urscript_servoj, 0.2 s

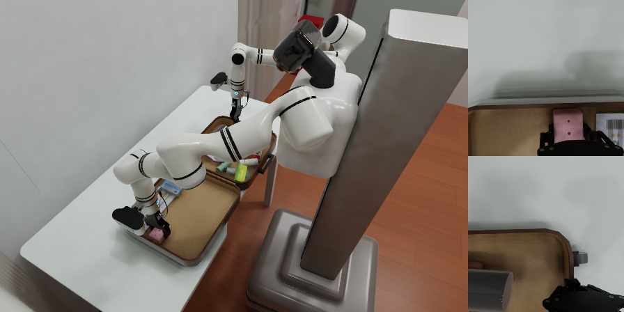R joints 37 100 -100 -68 39 93 24, 359 -265 51, 1 0 -100, -7 -100 0, 6. L joints -47 -78 147 45 -93 -60 -94, 361 357 30, -1 -1 -100, 100 -7 -1, 49. Camera -72 711 894, 29 -64 -71, -91 -42 0
servoj([0.6404, 1.7489, -1.7419, -1.1833, 0.6885, 1.6199, 0.4114]) # right
rq_move(230) # right
servoj([-0.8154, -1.3621, 2.5633, 0.7912, -1.6163, -1.0538, -1.6468]) # left
rq_move(55) # left

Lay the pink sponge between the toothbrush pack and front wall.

rq_move(255) # right
servoj([-0.8113, -1.3624, 2.5591, 0.7882, -1.6223, -1.0515, -1.6386]) # left
rq_move(42) # left
